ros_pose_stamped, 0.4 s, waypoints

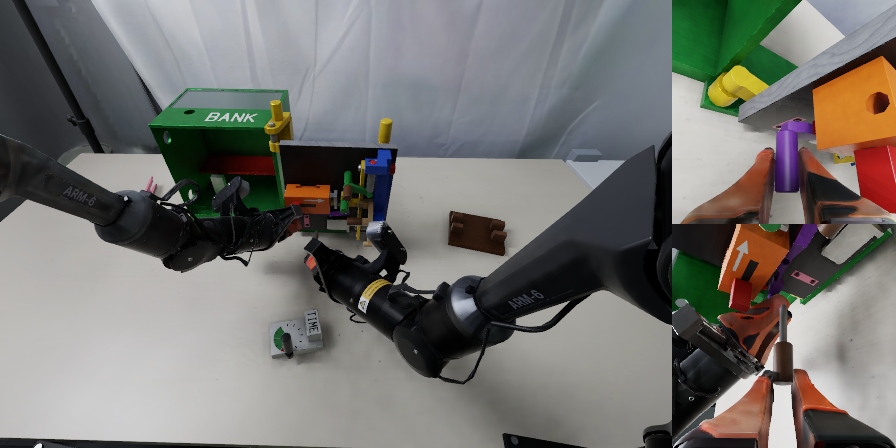R 295 18 97, 73 60 -34, -1 -48 -88, 13. L 397 74 71, 65 -53 -54, -6 -75 65, 13. Camera -14 -12 481, 72 0 -70, 0 -100 0
right_pose: {position: {x: 0.2946, y: 0.0181, z: 0.0965}, orientation: {x: -0.791, y: 0.206, z: -0.340, w: 0.465}}
right_gripper: {position: 0.0131}
left_pose: {position: {x: 0.3967, y: 0.0739, z: 0.0713}, orientation: {x: 0.873, y: 0.096, z: 0.338, w: 0.338}}
left_gripper: {position: 0.0133}

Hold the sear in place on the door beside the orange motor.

right_pose: {position: {x: 0.3074, y: 0.0196, z: 0.0950}, orientation: {x: -0.781, y: 0.217, z: -0.346, w: 0.472}}
right_gripper: {position: 0.0000}
left_pose: {position: {x: 0.3967, y: 0.0740, z: 0.0714}, orientation: {x: 0.873, y: 0.096, z: 0.338, w: 0.338}}
left_gripper: {position: 0.0000}
